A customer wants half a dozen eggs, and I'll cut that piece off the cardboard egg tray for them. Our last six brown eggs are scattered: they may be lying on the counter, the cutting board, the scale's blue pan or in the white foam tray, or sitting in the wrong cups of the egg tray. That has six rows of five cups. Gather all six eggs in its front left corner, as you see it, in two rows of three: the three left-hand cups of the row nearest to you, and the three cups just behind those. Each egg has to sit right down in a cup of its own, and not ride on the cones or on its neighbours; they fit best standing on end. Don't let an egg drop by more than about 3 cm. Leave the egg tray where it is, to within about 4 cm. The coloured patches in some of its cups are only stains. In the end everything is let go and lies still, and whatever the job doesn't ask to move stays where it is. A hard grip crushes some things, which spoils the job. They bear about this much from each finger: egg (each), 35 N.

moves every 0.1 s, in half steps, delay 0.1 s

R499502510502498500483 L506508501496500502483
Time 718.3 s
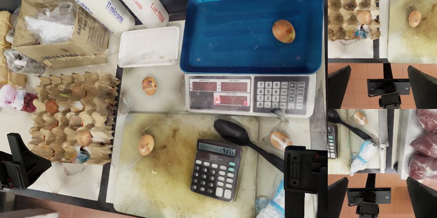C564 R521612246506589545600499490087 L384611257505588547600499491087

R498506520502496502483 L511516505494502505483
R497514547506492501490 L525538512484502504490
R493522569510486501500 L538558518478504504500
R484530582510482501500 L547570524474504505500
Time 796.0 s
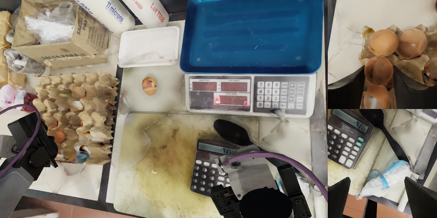C564 R493644244482577561596500529081 L331666266413549504505500600040

hold
hold
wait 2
L500498500500500500514
L500498500500500500508
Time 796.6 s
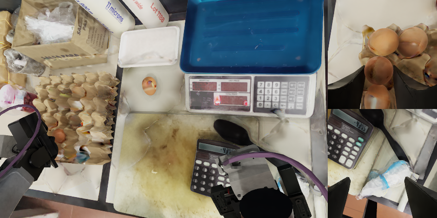C564 R493644244482577561596500529081 L332666266413550504505500600042

L500498500500500500505
hold
hold
hold
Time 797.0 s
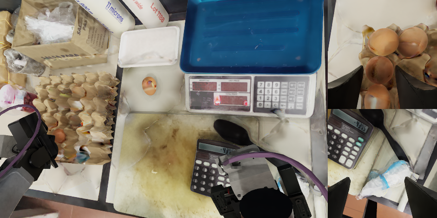C564 R493644244482577561596500529081 L332666266413550504505500600048

hold
L497472508502500502500
L496448517
L494430523505504506500
L495420529511508507500
L515424533509520507500
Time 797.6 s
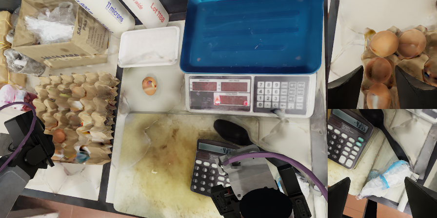C564 R493644244482577561596500529081 L331661266413550504506503600048

L536428543507530507500
L558440555507538505500
L576454561505542506500
L574470553502538504500
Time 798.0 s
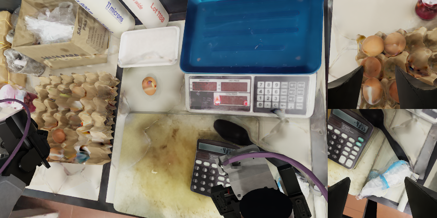C564 R493644244482577561596500529081 L338652272413546519521499598048

L577482547498536502522
L579490542498534502522
L585490546500536502513
L587492546502536502500
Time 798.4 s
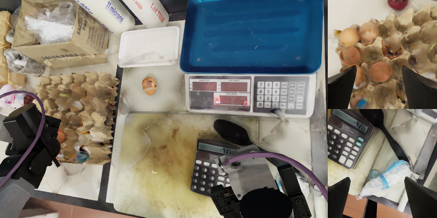C564 R493644244482577561596500529081 L349650280417544535539500592070

L589496543500534502500
L591498541500534502500
L565500530500526502500
L565508530500526502500
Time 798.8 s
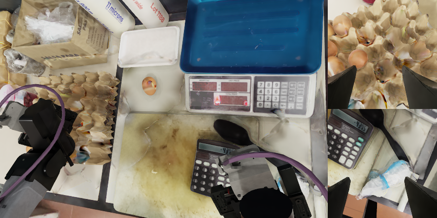C564 R493644244482577561596500529081 L362649287424542549553499585070

L571516531498528502500
L588522537496534502500
L567526528494526501500
L565534528492526503500
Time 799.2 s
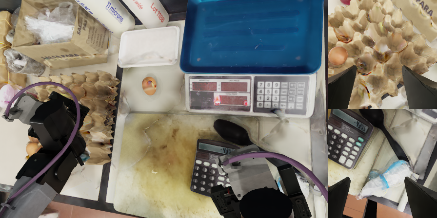C564 R493644244482577561596500529081 L372648292430539560564497577070

L572536533494528503500
L589538541494534503500
L569538527490528503500
L569540529490528505500
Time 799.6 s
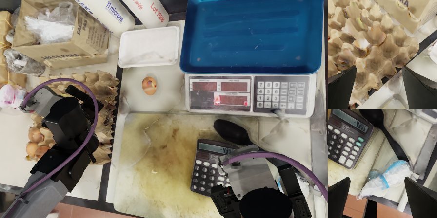C564 R493644244482577561596500529081 L382651297438538568573497568070

L574536537494530505500
L589540541496536504500
L569536529494528503500
L569536529492528503500
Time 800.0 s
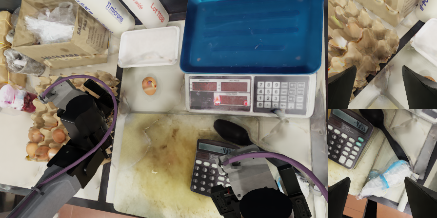C564 R493644244482577561596500529081 L391654303447536577582497558070

L576538537496532502500
L591538547498538502500
L595540549498540504500
L591538547498540504500
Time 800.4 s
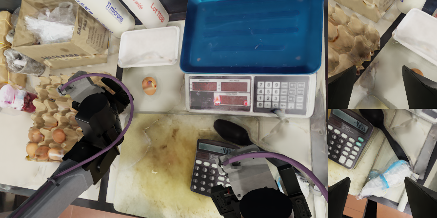C564 R493644244482577561596500529081 L400659308457535583589498546070

L585530544498538504500
L572518539500532502500
L566512536502528500500
L559512532504526500500
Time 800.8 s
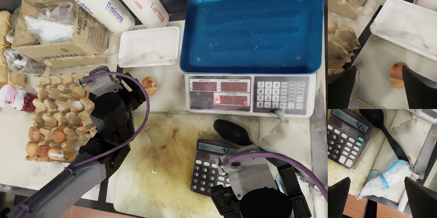C564 R493644244482577561596500529081 L408664312468535588594500534070

L555514529502524500500
L551514525500522500500
L549512523502522500500
L544504522504518498500
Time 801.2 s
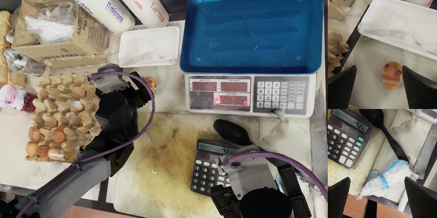C564 R493644244482577561596500529081 L412666315475534591596501527070

L540508516502514498500
L533514513500512498500
L531518513502512498500
L531516511502510498500
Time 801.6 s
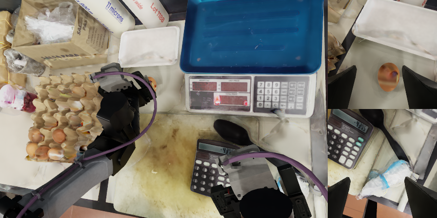C564 R493644244482577561596500529081 L413667316477533592597500524070

L527516507498510498500
L525516506498508500500
L525514506498508500500
L523514506498508500500
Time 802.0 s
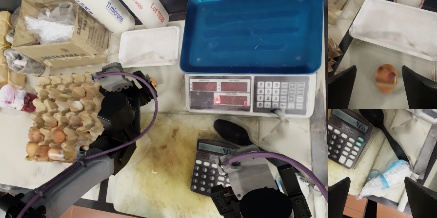C564 R493644244482577561596500529081 L413667316478533592597500523070

L525512506498508498500
L523508506500506498500
L517498506
L511492507
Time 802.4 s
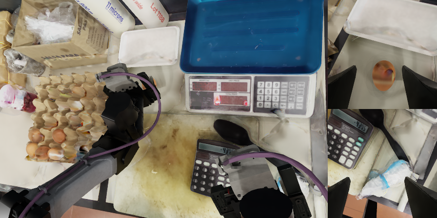C564 R493644244482577561596500529081 L416670316481534592598501520070

L505490506
L500494504
hold
hold
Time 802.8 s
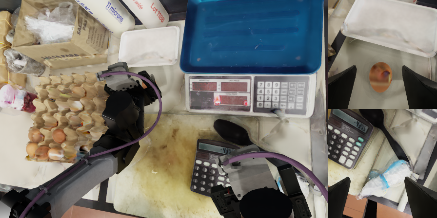C564 R493644244482577561596500529081 L416669317481533592598500520070

hold
L502518498500504500500
L502534498500510500500
L501552492496512502500
L494556482490510505500
L490560477489506507500
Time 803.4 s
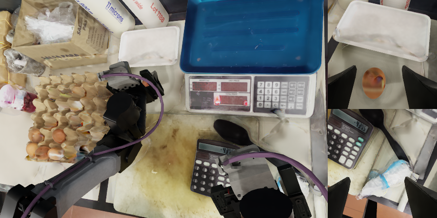C564 R493644244482577561596500529081 L419671319487530595599497515070

L488554479490502505500
L486552479490502505500
L484554479488500505500
L484552479490500505500
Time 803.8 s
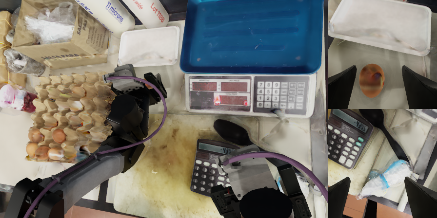C564 R493644244482577561596500529081 L420674319488530595599497513070

L484550479490500505500
L484550479490500505500
L484544479490500505500
L482538478490498505500
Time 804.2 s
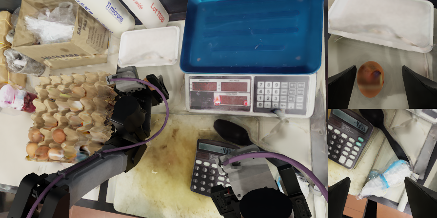C564 R493644244482577561596500529081 L420677319489530595599497513070

L482532478490498505500
L482530480490498505500
L482530480490498505500
L482530480490498505500
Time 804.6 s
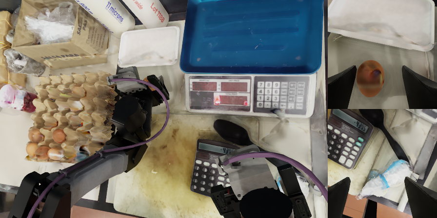C564 R493644244482577561596500529081 L420678318489531595599497513070

L484524483492498505500
L487516491494498505500
L489508495
L492504499
